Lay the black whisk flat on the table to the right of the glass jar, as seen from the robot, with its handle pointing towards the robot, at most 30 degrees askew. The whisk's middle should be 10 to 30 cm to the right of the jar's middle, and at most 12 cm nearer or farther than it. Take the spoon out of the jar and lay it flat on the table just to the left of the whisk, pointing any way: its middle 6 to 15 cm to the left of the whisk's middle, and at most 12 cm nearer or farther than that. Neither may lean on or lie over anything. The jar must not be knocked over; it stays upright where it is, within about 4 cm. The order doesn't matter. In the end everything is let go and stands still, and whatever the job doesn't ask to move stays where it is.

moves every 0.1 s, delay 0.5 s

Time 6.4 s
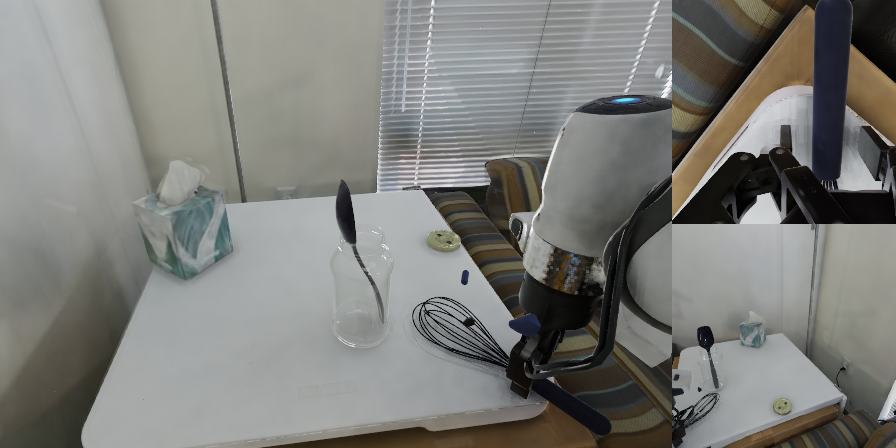C531 R558615337501600500429501430053e588449306

R500499501500499500478
R500499501500499500479
R500499501500499500479
hold
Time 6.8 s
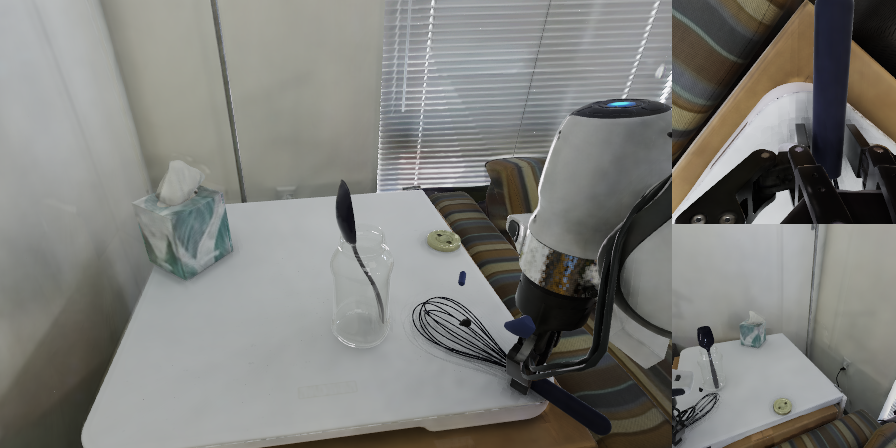C531 R557615337501600500429500430023e588449306

R499484506
R497469512
R491457533499505499490
R488448551498508498490
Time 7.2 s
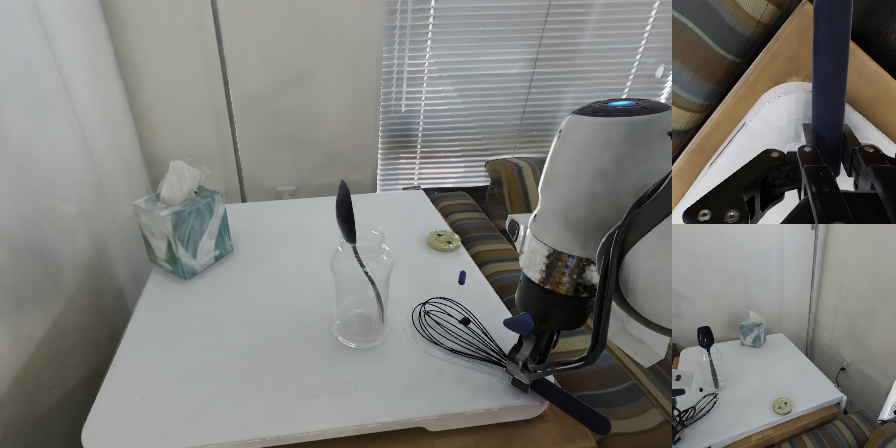C531 R557615337500600500429500429022e589449307

R483454570498512498490
R480465581498515498490
R480487581497516497490
R480505577497515497490
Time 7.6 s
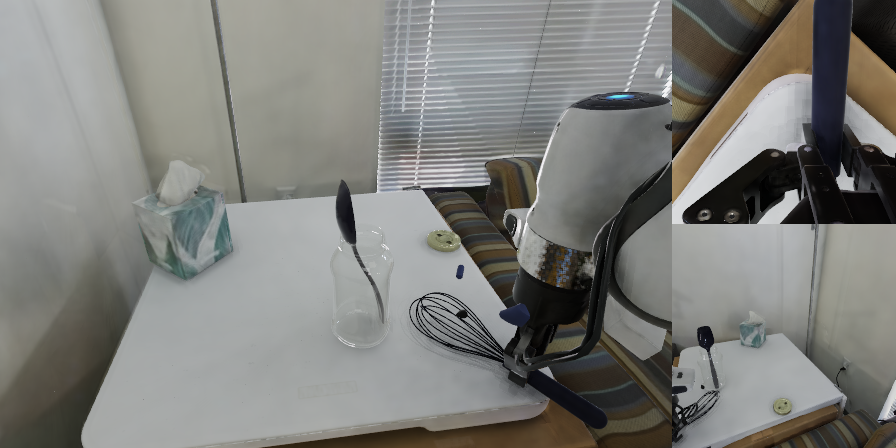C531 R555612341500600500429500429022e591447307

R481523563497512497490
R483535551498509497490
R487539535498507497490
R490537525498505497490
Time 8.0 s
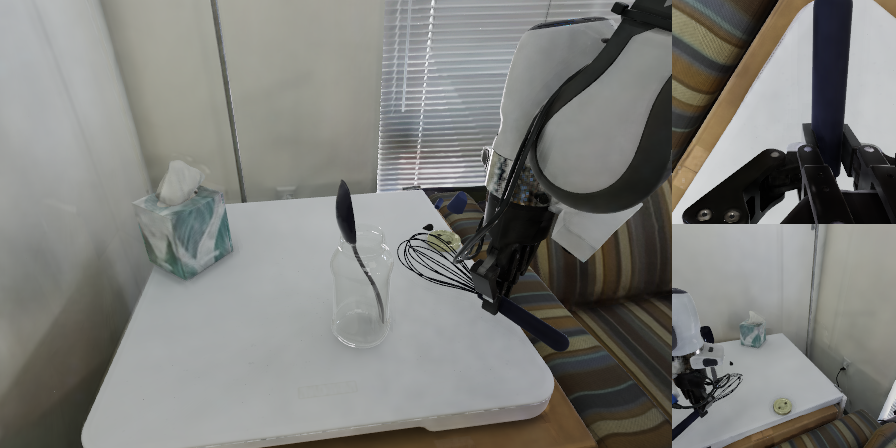C531 R551600360500600499422499437022e595445307

R493531516499504497490
R496524511499503497490
R498518507499503498490
R499513505499502498490
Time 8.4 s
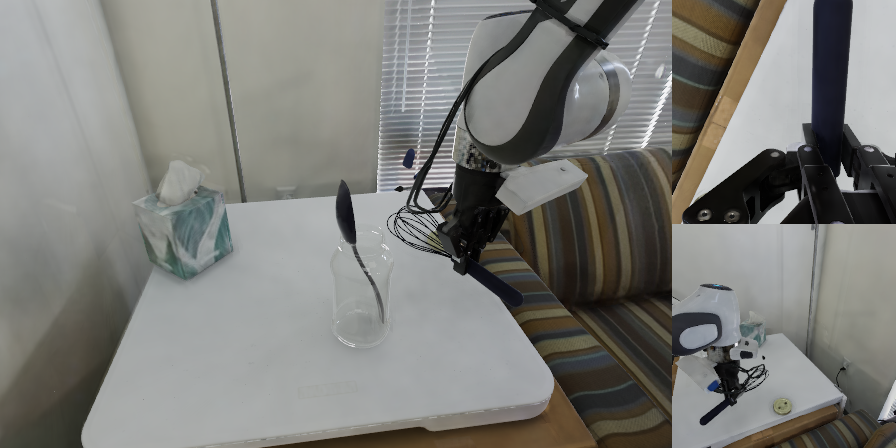C531 R546604381500600497416498446022e592454315

R500508503499502498490
R501504502500502498490
R501502501
hold
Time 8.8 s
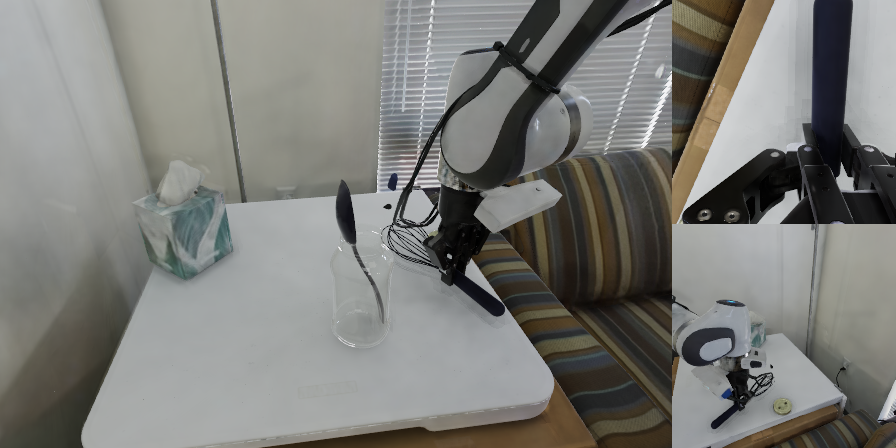C531 R545612384501600497416499446022e589462320

R501500500500502498532
R501500500500502498532
R502501500499502498531
R502501500500501498523
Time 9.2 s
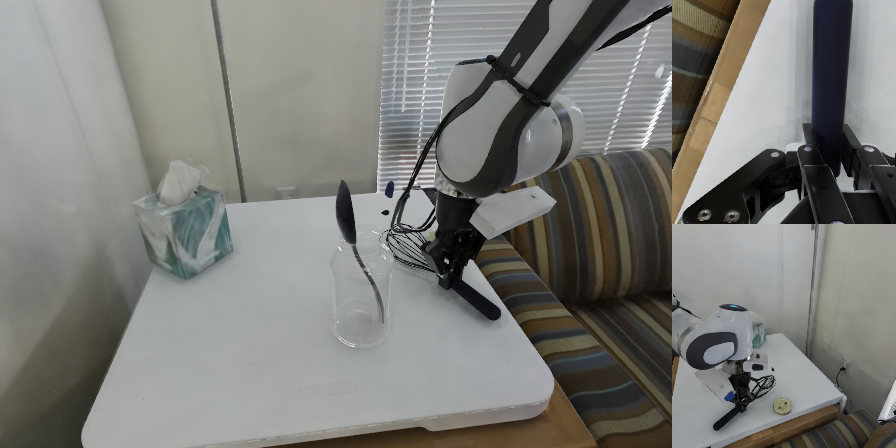C531 R544614385501600497415499447022e589464321

R502501500500501498514
R502501500500500499506
hold
hold
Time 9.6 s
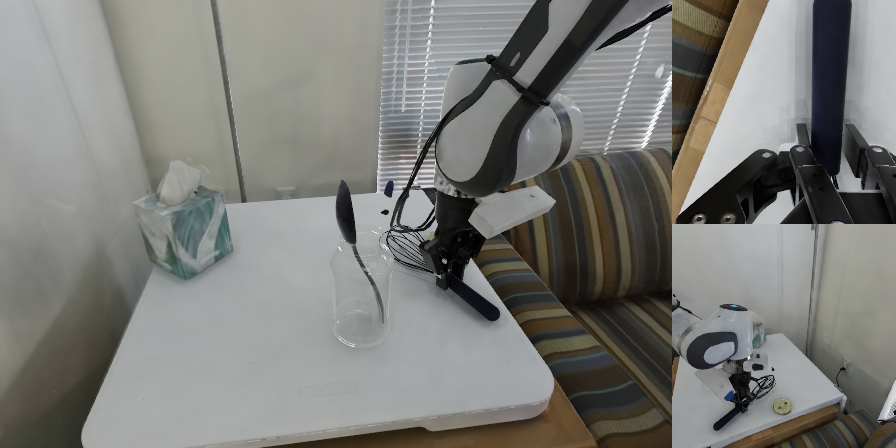C531 R544614385501600496415499448039e589464321

hold
hold
R500483500
R499467499
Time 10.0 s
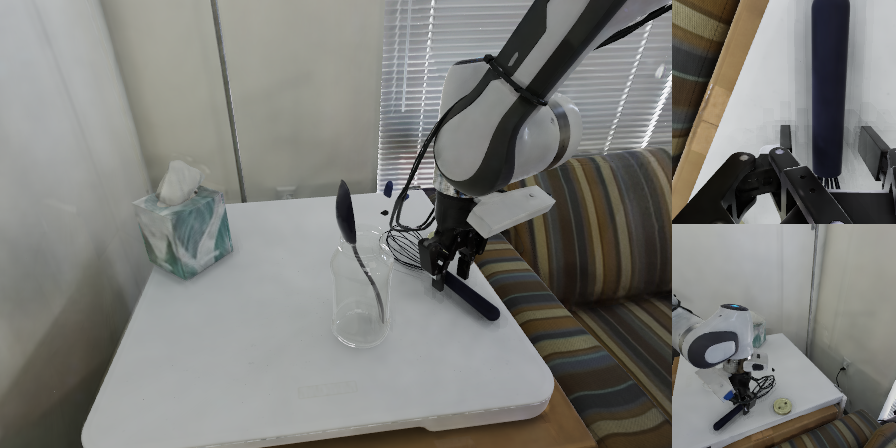C531 R544614385502600496414499449053e589464320

R495444496499512504500
R492426491497525510500
R490421484494537515535
R492423477490543518535
R492432472486546519532
R492439471484547519524
R489444470480546518515
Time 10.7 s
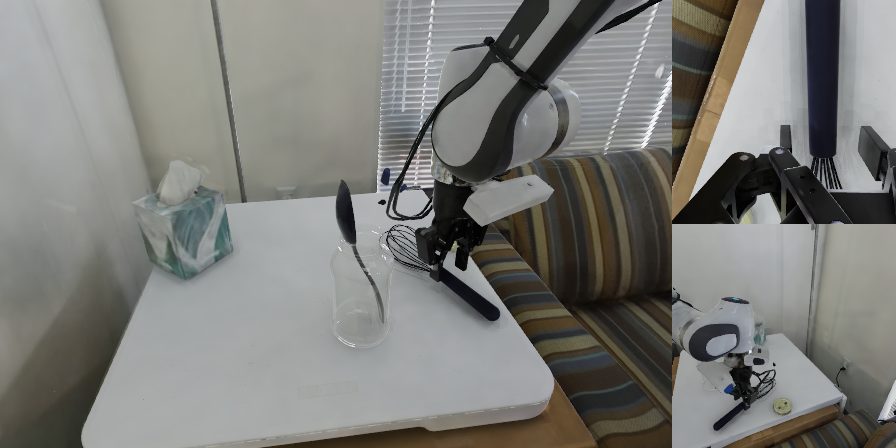C531 R542605387499600496410498456053e591459318

R487447470478546518507
R484449470475545517500
R482450470473544516500
R479453469471542515500
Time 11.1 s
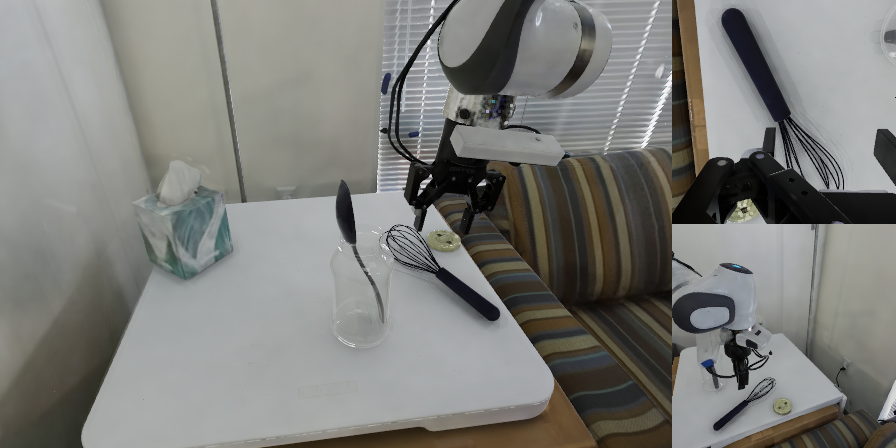C531 R536585385478597492402478501082e598448313

R476455469469541514500
R474460468469539512500
R473465469469537511500
R473475470472533509500
